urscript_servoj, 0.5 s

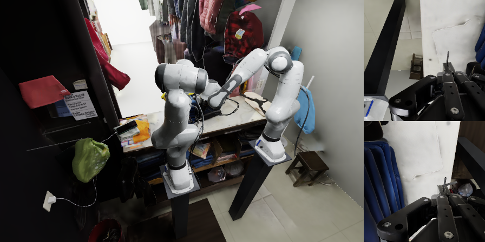R joints 15 11 37 -140 8 161 -45, 319 91 118, 1 27 -96, -100 2 -1, 1. L joints -3 -12 -24 -162 -68 146 124, 319 131 116, -1 -50 -87, 100 0 -1, 1. Camera -603 512 999, 71 -23 -66, -31 -95 0
servoj([0.2649, 0.1907, 0.6380, -2.4453, 0.1431, 2.8123, -0.7874]) # right
rq_move(251) # right
servoj([-0.0509, -0.2125, -0.4194, -2.8326, -1.1826, 2.5474, 2.1588]) # left
rq_move(253) # left

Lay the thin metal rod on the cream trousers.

servoj([0.2309, 0.1602, 0.6595, -2.4780, 0.2004, 2.8130, -0.8497]) # right
rq_move(254) # right
servoj([-0.0376, -0.2675, -0.4017, -2.8453, -1.1357, 2.5034, 2.1267]) # left
rq_move(139) # left
